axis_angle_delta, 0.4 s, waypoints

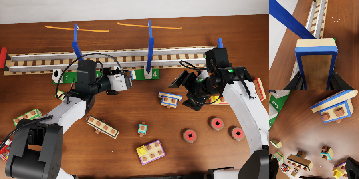R 304 -143 156, 15 53 -83, -62 -60 -50, 82. L 398 39 132, 47 -78 -42, -81 -20 -55, 31. Camera 29 22 899, 37 -1 -93, -4 -100 0

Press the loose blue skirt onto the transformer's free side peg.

right position: 0.9 0.2 -3.5; rotation: -0.82 0.04 0.57 22.5; gripper: 8.3
left position: 0.5 0.3 1.8; rotation: -0.24 -0.95 0.17 2.6; gripper: 0.0
